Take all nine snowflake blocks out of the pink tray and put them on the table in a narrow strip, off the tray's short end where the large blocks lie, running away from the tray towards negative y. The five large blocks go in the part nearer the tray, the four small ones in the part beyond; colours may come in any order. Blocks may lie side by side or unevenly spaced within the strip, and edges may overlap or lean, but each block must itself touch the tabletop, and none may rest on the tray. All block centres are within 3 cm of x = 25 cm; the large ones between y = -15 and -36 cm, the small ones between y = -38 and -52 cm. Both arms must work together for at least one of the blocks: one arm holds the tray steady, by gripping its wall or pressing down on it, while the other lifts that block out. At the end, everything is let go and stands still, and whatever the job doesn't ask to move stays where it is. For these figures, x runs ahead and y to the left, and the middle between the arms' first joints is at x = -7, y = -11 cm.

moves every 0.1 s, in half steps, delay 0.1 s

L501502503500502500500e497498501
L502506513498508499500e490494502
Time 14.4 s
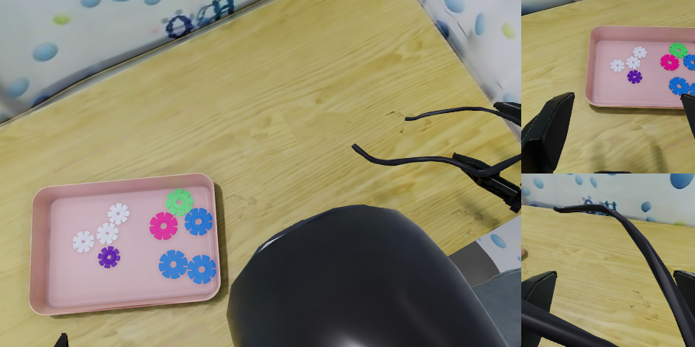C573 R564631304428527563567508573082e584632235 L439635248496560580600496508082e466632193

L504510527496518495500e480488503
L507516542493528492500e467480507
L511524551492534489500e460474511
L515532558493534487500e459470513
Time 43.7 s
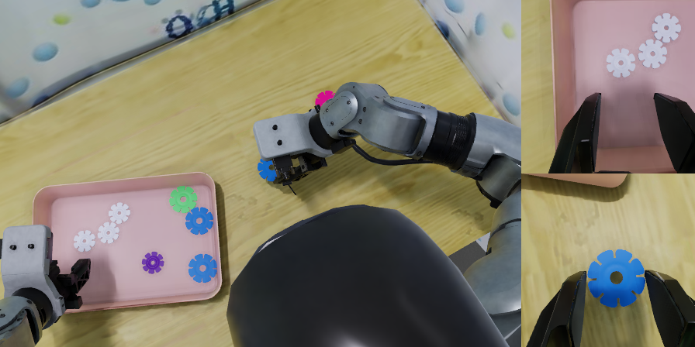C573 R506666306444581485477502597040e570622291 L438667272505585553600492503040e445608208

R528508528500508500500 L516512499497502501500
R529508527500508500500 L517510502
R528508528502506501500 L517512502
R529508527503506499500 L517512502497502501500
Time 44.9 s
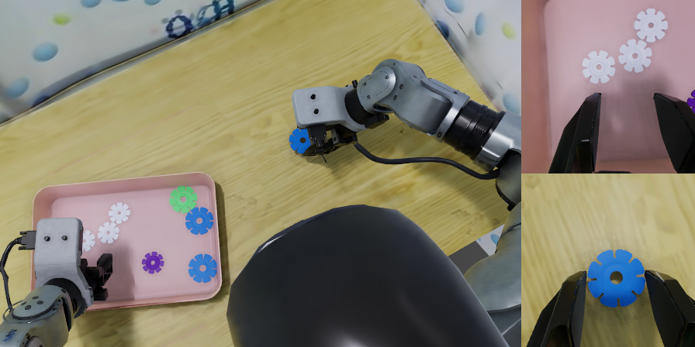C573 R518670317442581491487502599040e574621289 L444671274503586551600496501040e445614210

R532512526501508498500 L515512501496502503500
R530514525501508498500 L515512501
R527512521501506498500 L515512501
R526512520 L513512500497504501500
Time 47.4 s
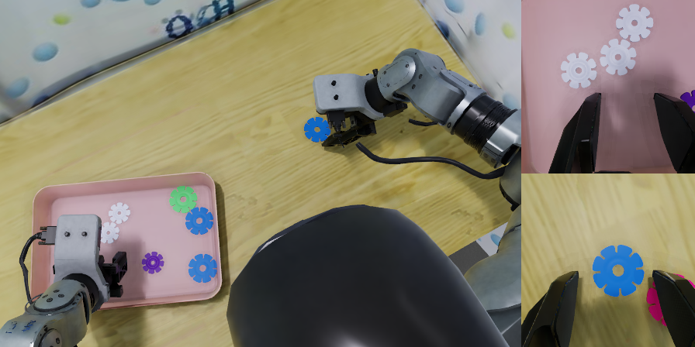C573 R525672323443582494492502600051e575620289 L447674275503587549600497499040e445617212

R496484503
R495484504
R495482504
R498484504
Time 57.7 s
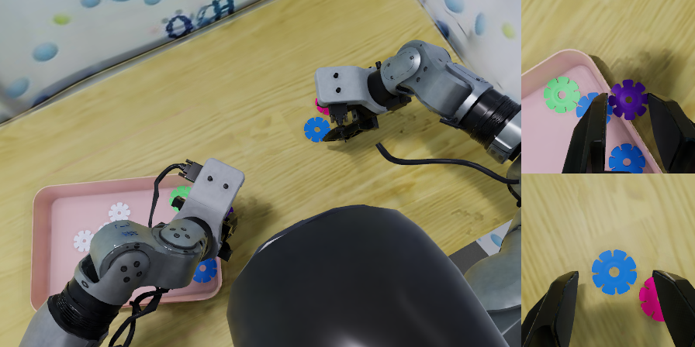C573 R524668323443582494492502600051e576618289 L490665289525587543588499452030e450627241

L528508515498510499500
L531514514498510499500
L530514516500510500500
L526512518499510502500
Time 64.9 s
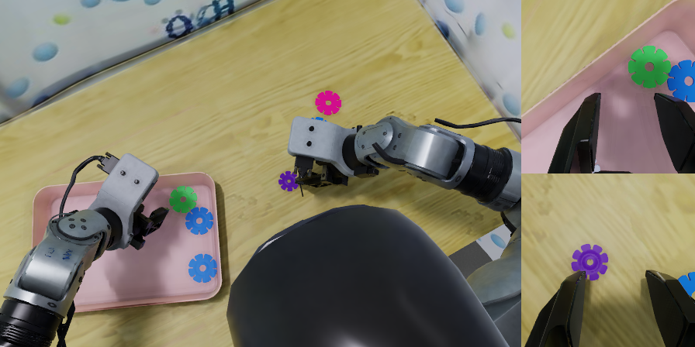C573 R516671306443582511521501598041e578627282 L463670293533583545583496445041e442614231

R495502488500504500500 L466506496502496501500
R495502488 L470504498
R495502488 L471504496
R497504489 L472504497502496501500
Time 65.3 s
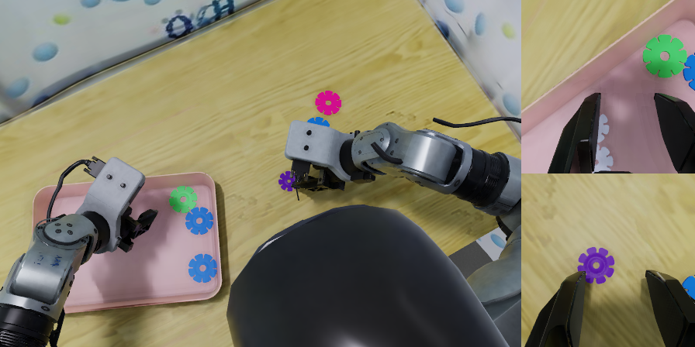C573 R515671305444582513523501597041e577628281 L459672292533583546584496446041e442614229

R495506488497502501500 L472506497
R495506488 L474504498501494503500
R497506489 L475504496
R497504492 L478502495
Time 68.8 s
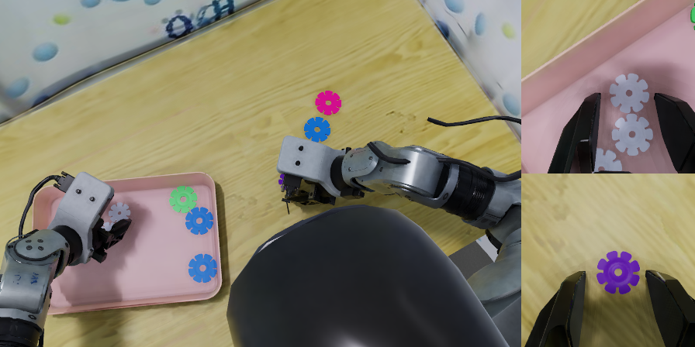C573 R512675302443581514526502597041e575632279 L449677290530582548586498450041e442615227

R507510499499502497495 L505506498498500499495
R507510499499502497495 L505506498499502497495
R506510497497500496495 L506506497498502499495
R506510497497500496495 L505506498498500499495
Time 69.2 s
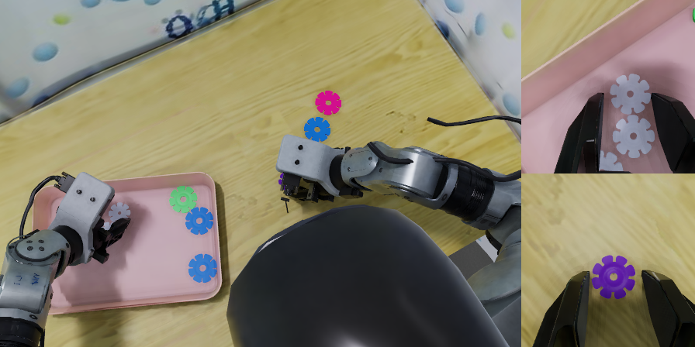C573 R512675303442580515526501596033e575632278 L449677290530581549586498450034e442616227

R507510495497500496495 L505506496498500499495
R507508495497502496495 L505506496496500498495
R506506497497502496495 L505506496496500498495
R506506497497500496495 L503506495496500498495
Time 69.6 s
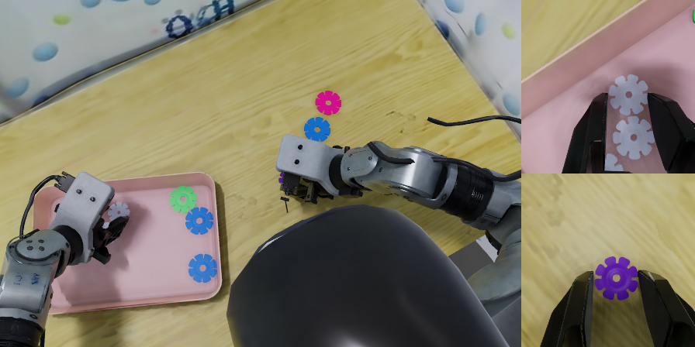C573 R512675303442580515526501597030e575632278 L449677290531581549586498450030e442616227

R507508495497500496495 L502504496498500499495
R506508497497500496508 L502504496498500499495
R506494497 L503492499498500499508
R504482497 L503480499
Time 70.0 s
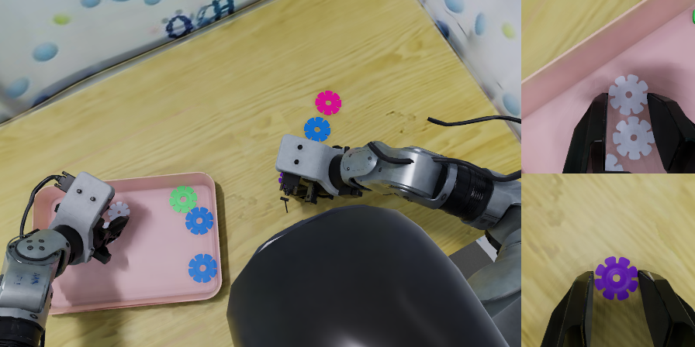C573 R512675303443580515526501597030e575632279 L449677290531582549586498450029e442616227

R504472497 L502470501
R498464504 L500460504
R489458508503500506500 L500456513506500501500
R490468511506500505500 L499464515506500501500
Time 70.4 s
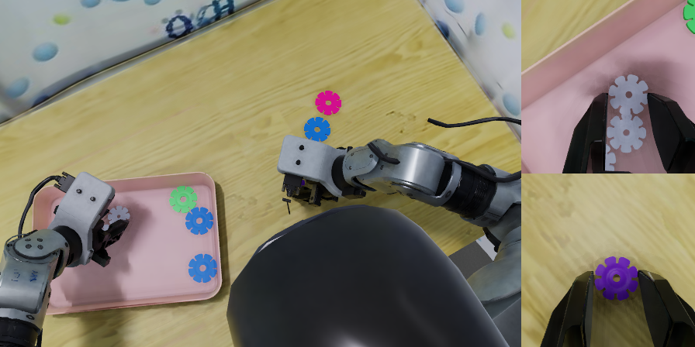C573 R513673301446583512526503596030e575632279 L449675289530584546586496450029e442614227

R491478509504500505500 L497476514506500501500
R490484511504500505500 L495480513506500501500
R490484511504500505500 L495482513508500502500
R491486509506500505500 L495482513508500502500
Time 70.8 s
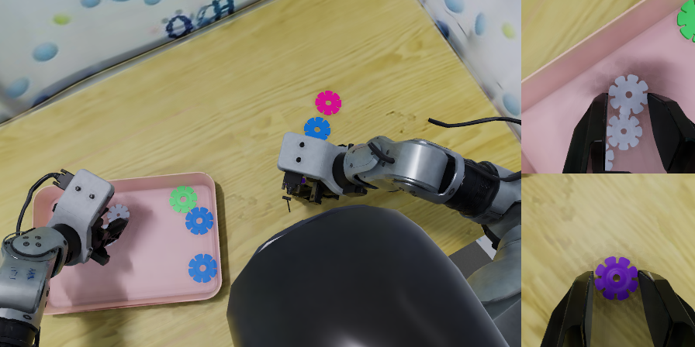C573 R513671301446583512526503596030e574632280 L450674289531584545586495450029e442613227

R491486509506500505500 L495482513509500500500
R492488507504500505500 L496484512506500501500
R495494504 L498490508
R496496503 L498496504
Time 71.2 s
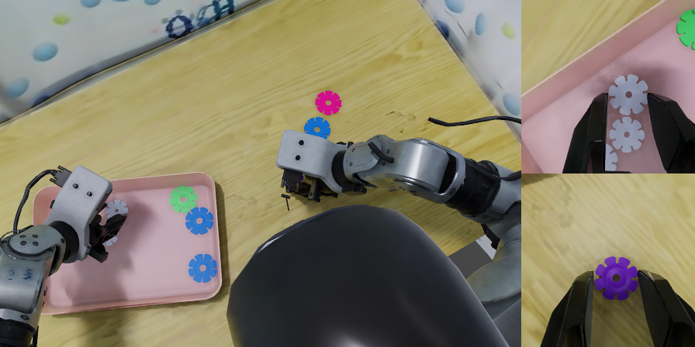C573 R512670302445582514527502596030e574631280 L450671290530582548586497449029e442612227

hold
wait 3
R509500509500506500500 L508498502
R518500516500512500500 L519494503
R527502521500516500500 L527494505
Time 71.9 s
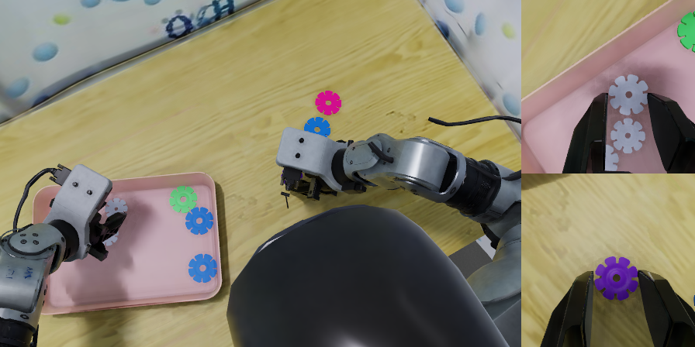C573 R513670303444582515528501596030e574631280 L450671291530583548587498450030e442612227

R530504525500516500500 L529494504
R529502527500516500500 L529494506
R528502524498516499500 L531496505
R528502524498516499500 L530496507
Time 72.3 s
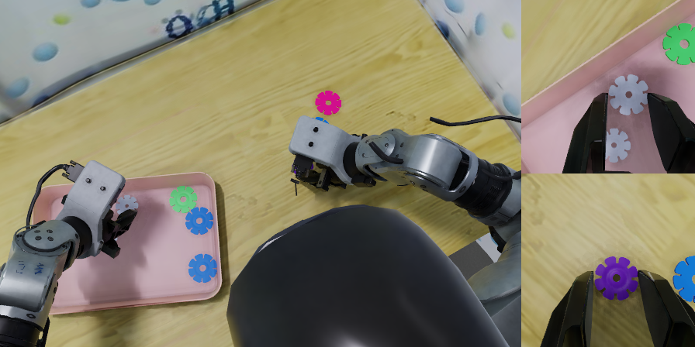C573 R517670307445581521538502593030e577631278 L455670292529583548587498450030e442612228

R531504523499516497500 L533496506
R533504524499518497500 L533494506
R533504524499518497500 L533496506
R533504524499518497500 L533496506
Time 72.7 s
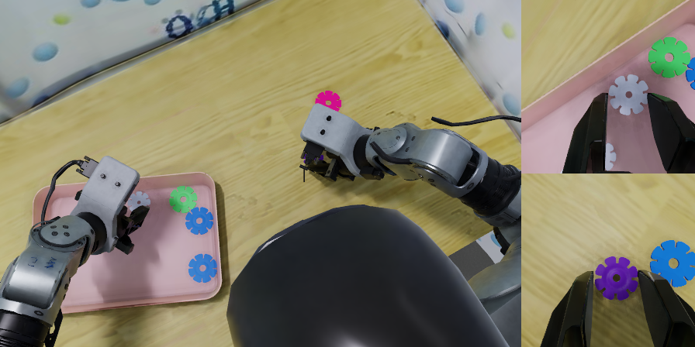C573 R521670311448581526546502589030e578631277 L459669293529583548587498450030e442613229

R531506523499516497500 L531496505
R531506523499516497500 L531494505
R533506524498518499500 L533494506
R533504524500518500500 L533496506
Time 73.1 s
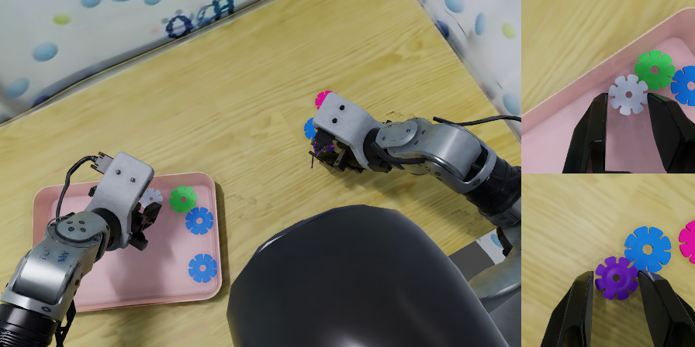C573 R525670314450582530553502585030e579631276 L463668294529583548587498450030e442613230

R533504524500518500500e513490498 L533496506
R533502524499518497500e511490501 L533494506
R529502522498516499500 L531494505
R527504521498516499500 L531496505
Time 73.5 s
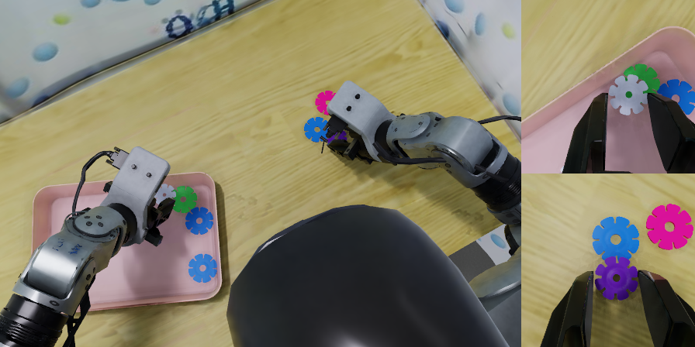C573 R530670319454581535563502578030e580630275 L469667295529583548587498450030e442615233

R531504523498518499500 L531496505
R533504524499518497500 L533494506
R534504522498518499500 L533494506
R534506520498518499500 L534494504
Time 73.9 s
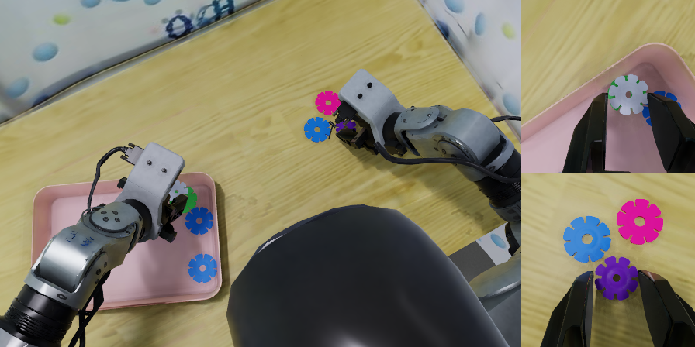C573 R534670323457581539569502573030e581630275 L473666296529583548587498450030e443616235

R533506519498516499500 L529494504
R530504520498516499500 L531496505
R531504523499518497500 L533498506
R533504524499518497500 L534498504
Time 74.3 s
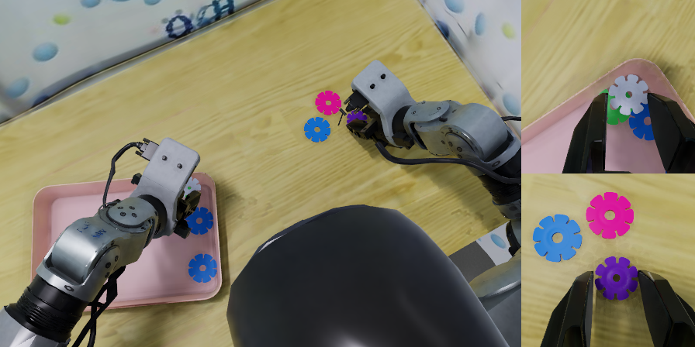C573 R539671327461581543576502565030e581630275 L478665297529583548587498450030e444617238

R534504522499518497500 L532496503
R535504523498518499500 L534496504
R531502523500518500500 L531498505
R531502523501516498500 L531500505
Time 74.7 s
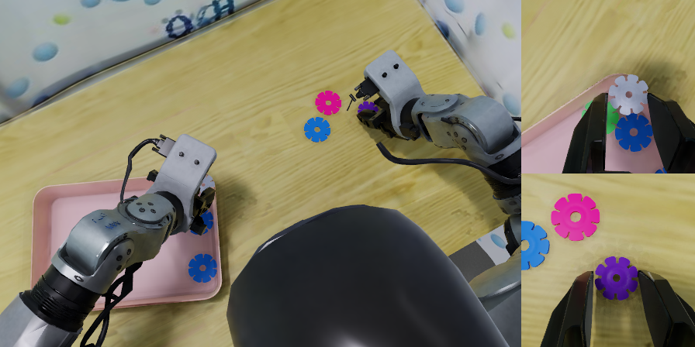C573 R544671330466582546582502557030e580631275 L483665298529583548587498450030e446619241

R530500525501516498500 L531500505
R532500526499518497500 L533502506
R536502526499518497500 L531504505
R537504524499518497500 L532504503
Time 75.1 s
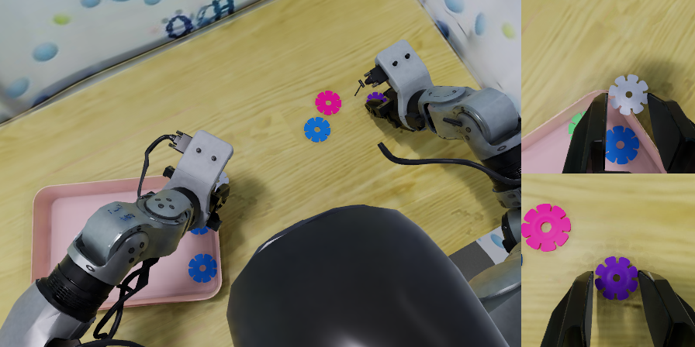C573 R547671334470582549587503549030e580631276 L488664299530582549587498450030e448621244

R536504521499516497500 L529504501
R534500525501518498500 L528508503
R533500524501518498500 L528514503
R534500525502518496500 L529516504
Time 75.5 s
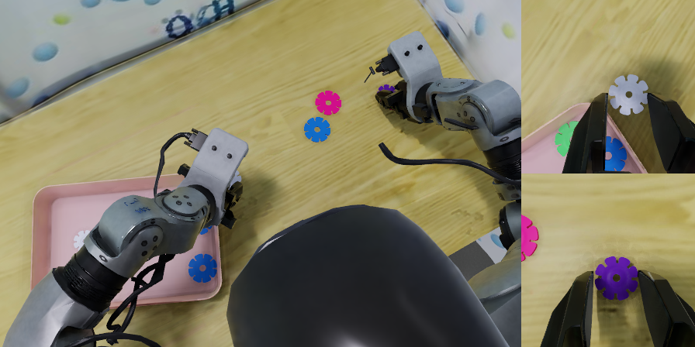C573 R552672338475582551591503540030e579630278 L492666300529583548587498450030e450623247

R534502525499518497500 L529516506
R534502525499518497500 L529516506
R534504522499516497500 L527516505
R534502520499516497500 L526518502
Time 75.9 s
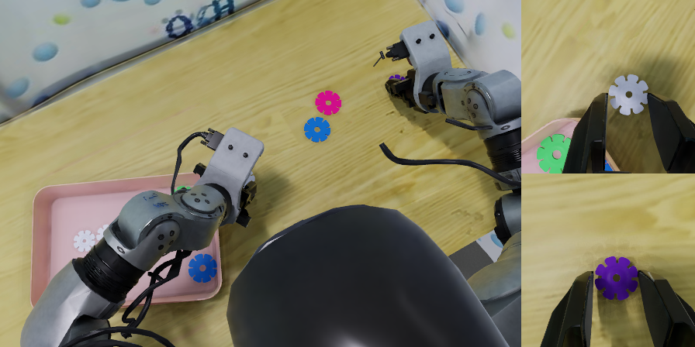C573 R556672342479582553595503532030e577630279 L496667301530583548586497450030e452625249

R534502522501516498500 L526518502
R534500525501518498500 L528518503
R536500526502518496500 L529518504
R535502523500518496500 L529518504
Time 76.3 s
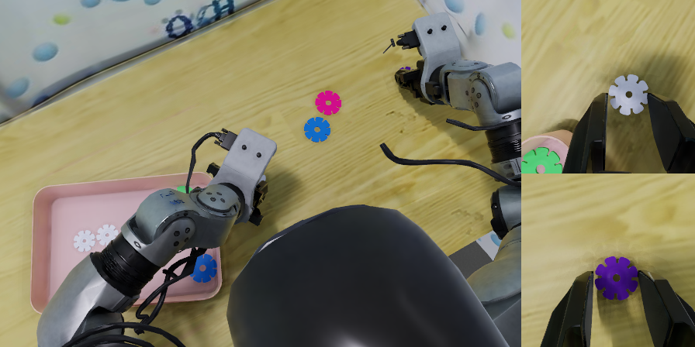C573 R561672346485582555598503522030e576629281 L501670302530583548586497450030e456628251

R534502520499516497500 L528518503
R533506519499516497500 L526520502
R534510520499516497500 L524522501
R534510520500516496500 L523522503
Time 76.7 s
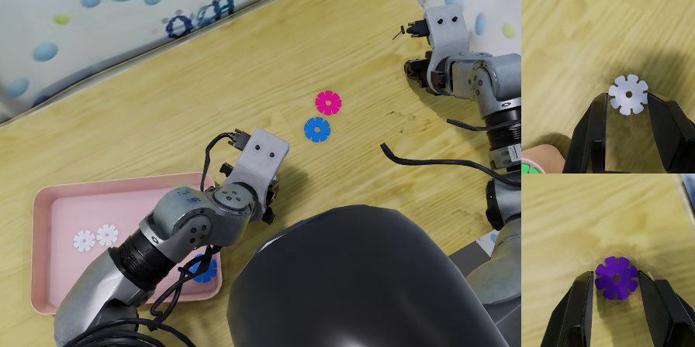C573 R565673350491582556599503512030e574628284 L504673302530583548587497450030e458630252

R523514512499510497500 L518520500
R513516505 L513520500
R508514502 L510516498
R506512501 L510514498
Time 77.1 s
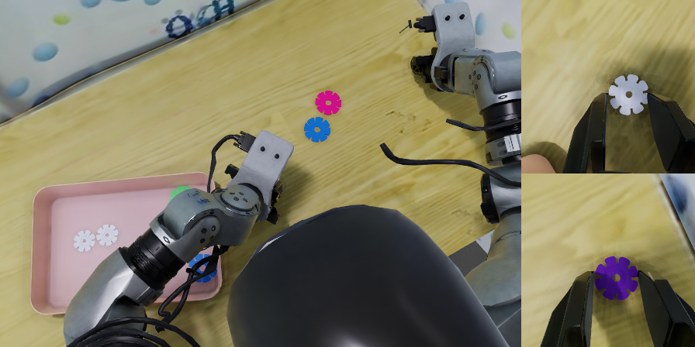C573 R568675352493582557600503507030e573627285 L504676303528583548587499451030e460631252

R505508498500498496514 L513508498501504498514
R505508496498498495511 L511506497501504498512
R505508494497498496505 L512502495501504498506
R508508493496500495500 L514502496
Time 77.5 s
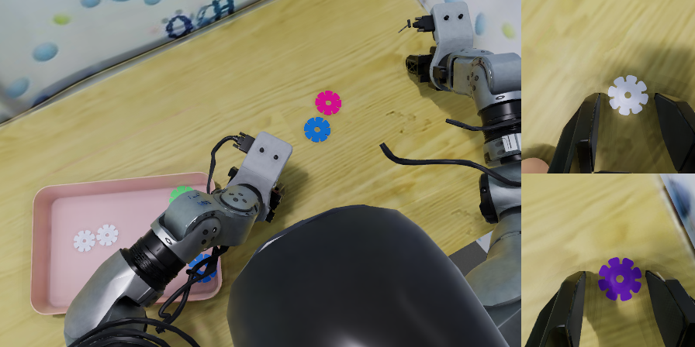C573 R567675352493581558600503508041e573627285 L505677303529583548587499451041e460631252

R506508492496500495500 L515500497
R508508493496500495500 L514500496
R503496490 L506492497
R499486488497498496500 L502482496e501502498
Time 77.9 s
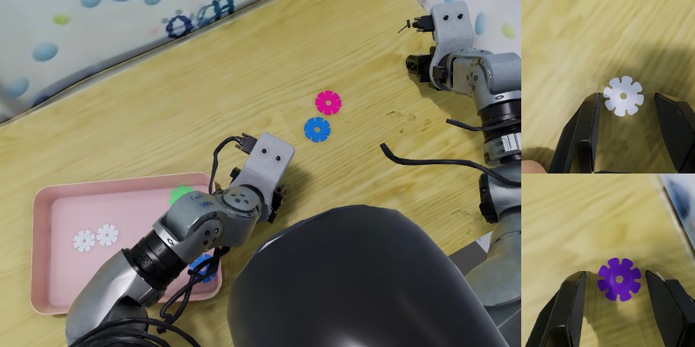C573 R567675352494582558600502508041e573628285 L506677303530583548586498449041e460631252

R490482485498494499500 L496474495e496500495
R480478487502490501500 L487474495
R472478490505488503500 L484478492
R470480489505486503500 L477482492
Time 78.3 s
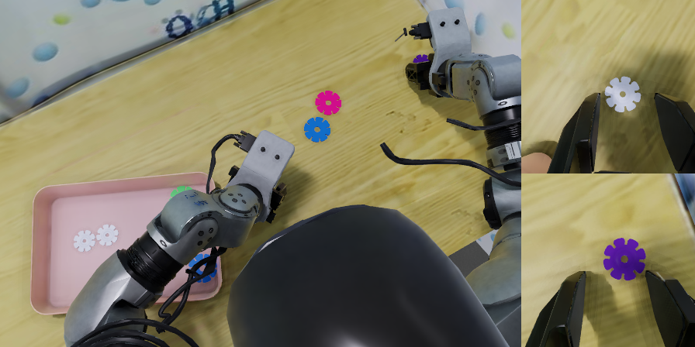C573 R566674348493583555599500513041e574629283 L504673302530582548586499449041e459631251

R467484489505486503500 L477482492
R465488489504486505500 L478482491
R466490487504486505500 L480482492
R467490485505486503500 L480482492
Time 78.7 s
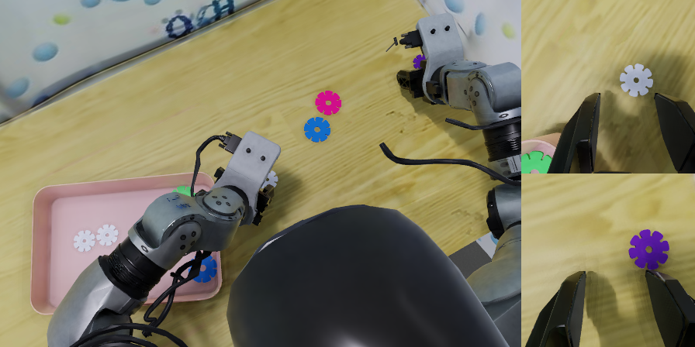C573 R561673345488583555598501521041e576630281 L500670301529582549586499450041e456629249

R466490487505486503500 L477482492
R465490486505486503500 L477482492
R465490484505486503500 L477484492
R465490484503486504500 L477484492
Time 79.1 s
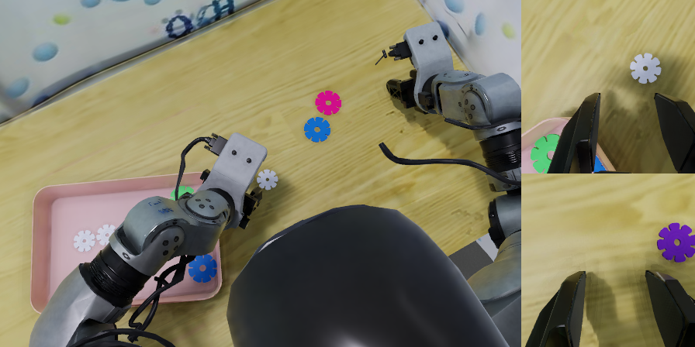C573 R557673342484582555596500528041e576631278 L496668300529582548586499450041e453627247

R467490485503486504500 L477484492
R465492484503486504500 L477486492
R466494482504486505500 L477486492
R466492482505488503500 L475486491
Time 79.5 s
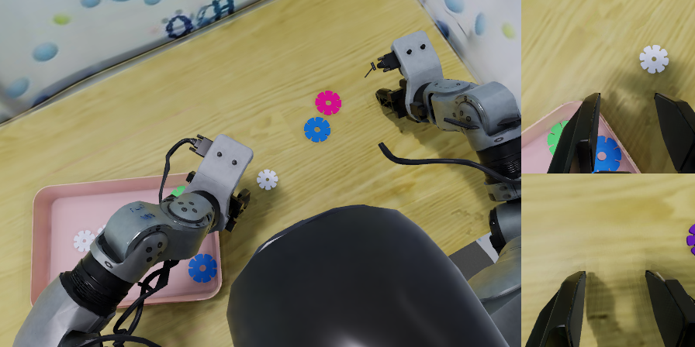C573 R552673338478582554593501536041e577633276 L491666298530582549586499449041e450624244

R467492485504488502500 L475490491
R465490484503486504500 L473496491
R469492481503486504500 L471498491
R467492481503486504500 L470498493
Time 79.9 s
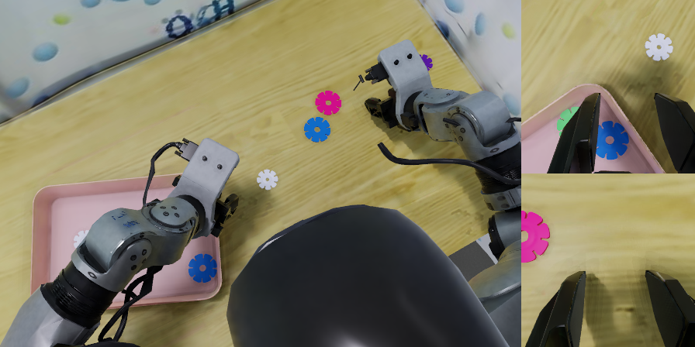C573 R548673335475581553591501542041e577633275 L488665296531583547586497449041e447622242

R465492481503486504500 L471496494
R465494481503486504500 L471498494
R467496481503486504500 L471498496
R467494481503486504500 L471500496
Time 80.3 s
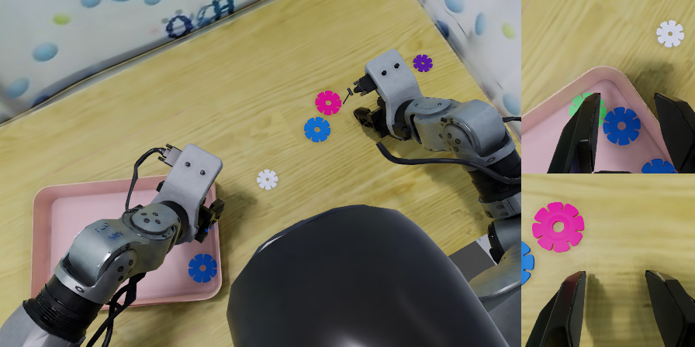C573 R542673330470581551587501550041e577634274 L483665294531583547586497449041e445620237

R467494481503486504500 L469502495
R466494480503486504500 L469504495
R467494481503486504500 L469502495
R467494481503486504500 L469502495
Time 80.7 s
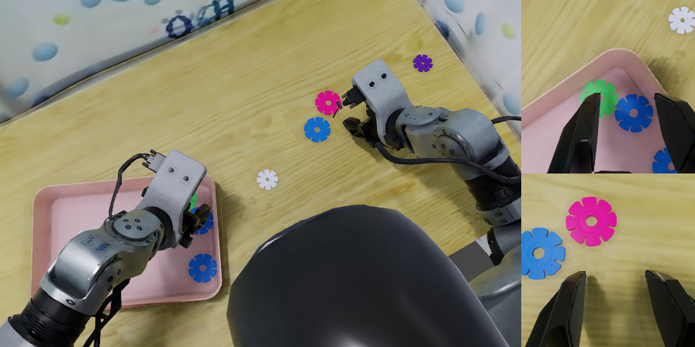C573 R537673327465580549582501557041e577635273 L478666293531582547586497449041e444618234

R466494480503486504500 L467504494
R466494480503486504500 L469506495
R468496479503486504500 L466506496
R468496479501486503500 L464508495
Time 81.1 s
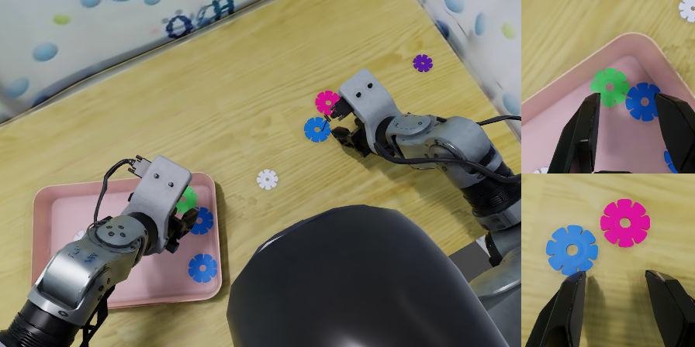C573 R533672323461580546578501563041e577635272 L474667291532582547586497448041e443617230

R467494481501486503500 L464508495
R466494480503486504500 L465508493
R468494479503486504500 L463506492
R466494480503486504500 L463506492
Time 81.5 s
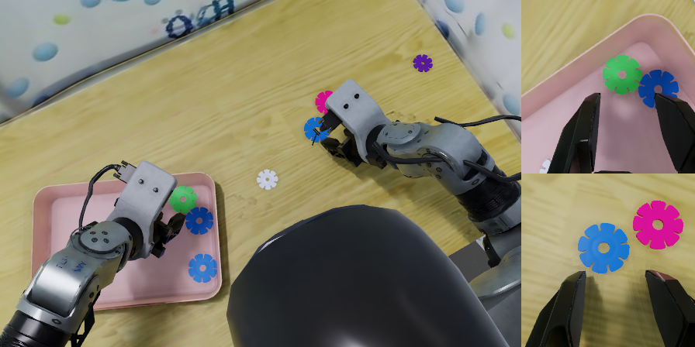C573 R528673319457580543572501569041e576636272 L469668290532582548586497448041e442615228

R466494482503488504500 L463506492
R466494482503488504500e499496506 L465508493
R469494481503488504500e501496507 L463508492
R465492477502486505500 L463508492
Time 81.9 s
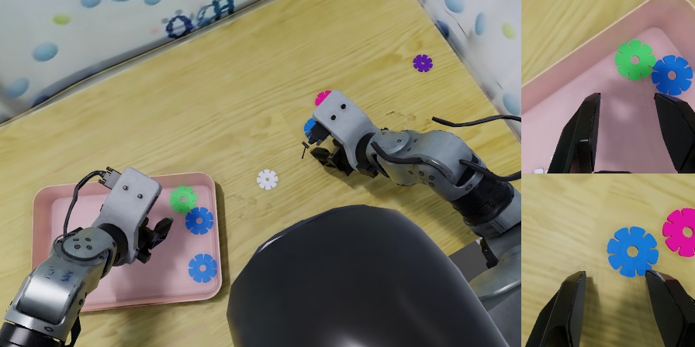C573 R524673316455579540567500574041e575636273 L465669289532582548586496448041e442614225

R462492478502486505500 L462508491
R461492480502484505500 L462506491
R464492479502486505500 L460506490
R466494480502486505500 L462506491
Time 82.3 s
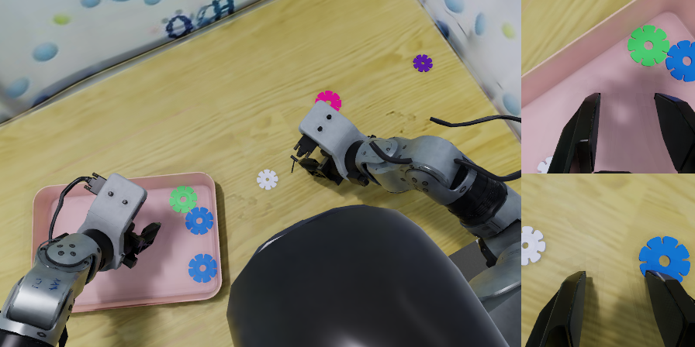C573 R519673312451579537561501579041e575636274 L460670287532582548586496449041e442613224

R467492481502486505500 L462508491
R470492484503488504500 L463508492
R470492484503488504500 L466506491
R473494486503490504500 L468504492
